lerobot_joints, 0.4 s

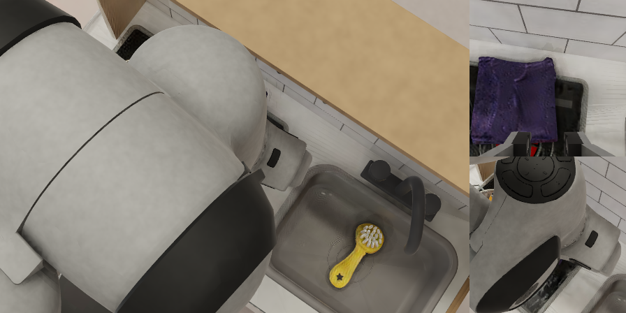R joints -13 29 5 -158 -6 199 33, 390 -22 117, 22 5 -97, 17 -99 -1, 26. Camera 198 -151 1107, 17 12 -98, 57 -82 0
{"j1.pos": -12.7, "j2.pos": 28.9, "j3.pos": 5.4, "j4.pos": -158.2, "j5.pos": -6.2, "j6.pos": 199.3, "j7.pos": 33.0, "grip.pos": 33}

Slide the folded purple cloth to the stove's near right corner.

{"j1.pos": -13.2, "j2.pos": 32.0, "j3.pos": 5.2, "j4.pos": -156.0, "j5.pos": -6.6, "j6.pos": 200.1, "j7.pos": 32.6, "grip.pos": 35}
